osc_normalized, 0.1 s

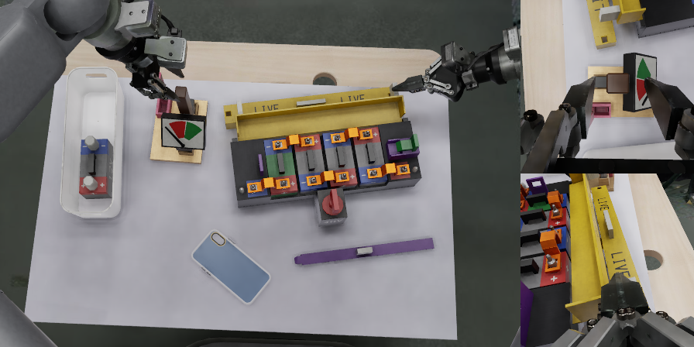R 586 -190 103, -6 85 -52, 100 7 -1, 0. L 537 200 195, -2 -37 -93, -100 5 0, 43. Camera 108 43 1230, 26 1 -97, 4 -100 0

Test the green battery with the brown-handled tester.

[0.000, 0.000, 0.000, 0.000, 0.000, 0.000, 1.00, -0.002, -0.005, -0.055, 0.000, 0.000, 0.000, 0.01]
